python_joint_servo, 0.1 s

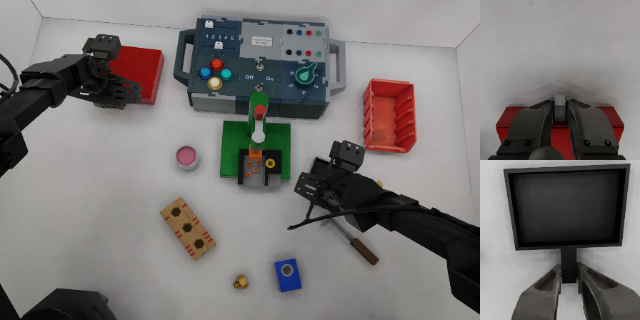R joints 24 24 38 -13 25 54, 307 -169 14, 9 -4 -99, -31 -95 1, 13. L joints 3 39 0 -1 42 7, 495 325 24, 14 0 -99, 4 100 0, 12. Camera 154 16 774, 29 1 -96, 9 -100 1
right.servo_j([0.420, 0.416, 0.660, -0.225, 0.431, 0.951])
right.gripper.move(0.013)
left.servo_j([0.058, 0.679, 0.009, -0.018, 0.741, 0.115])
left.gripper.move(0.012)

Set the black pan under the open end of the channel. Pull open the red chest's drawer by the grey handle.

right.servo_j([0.428, 0.371, 0.672, -0.212, 0.465, 0.938])
right.gripper.move(0.000)
left.gripper.move(0.000)
